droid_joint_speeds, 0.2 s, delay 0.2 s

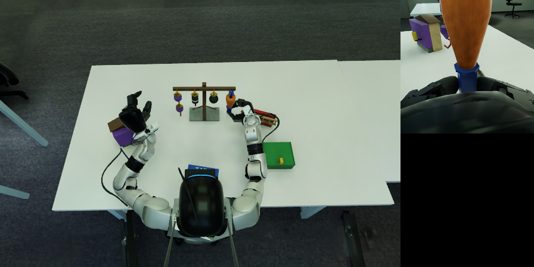R joints -56 -31 11 30 10 46 10, 455 -124 133, 29 93 -23, 95 -30 1, 19, tips -28 74 127, -28 100 122, -56 44 53. L joints -45 55 -27 -12 -9 41 61, 401 205 303, 93 -37 4, 10 36 93, 46, tips 26 55 123, 31 114 125, 53 41 49. Camera -126 -10 995, 48 1 -88, 0 -100 -2

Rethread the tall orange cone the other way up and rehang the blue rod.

[0.37, -0.02, -0.13, -0.92, 0.05, 0.51, -0.29, 1.00, 0.000, 0.000, 0.000, 0.000, 0.000, 0.000, 0.000, 0.000, 0.000, 0.28, 0.01, 0.20, 0.12, -0.30, -0.74, -0.35, 0.46, 0.000, 0.000, 0.000, 0.000, 0.000, 0.000, 0.000, 0.000, 0.000]
